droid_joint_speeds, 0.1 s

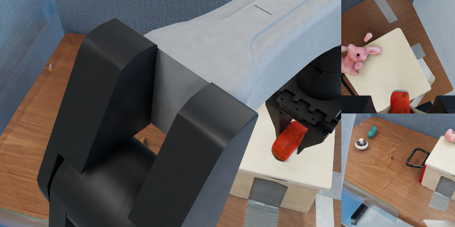R joints -30 107 99 -70 0 1, 309 -176 157, 17 -11 -98, -51 -86 1, 26. Camera -11 -97 610, 58 14 -81, 23 -97 0

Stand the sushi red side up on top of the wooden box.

[-0.12, 0.15, -0.20, 0.27, -0.04, -0.24, 0.79]
